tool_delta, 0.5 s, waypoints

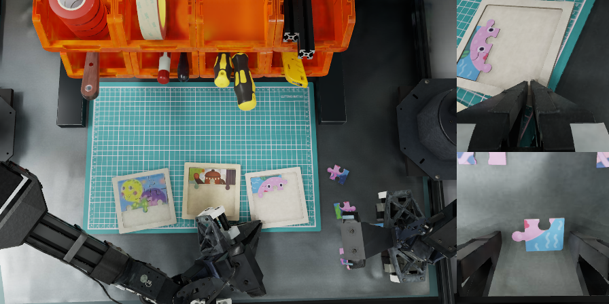R 317 776 -9, 1 100 0, -8 0 100, 51. L 73 771 6, 68 52 52, 44 28 -86, 0. Camera 790, 3 98 19, 100 -3 0

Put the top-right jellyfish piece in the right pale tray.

R500500502500500500483 L495501502500498500500
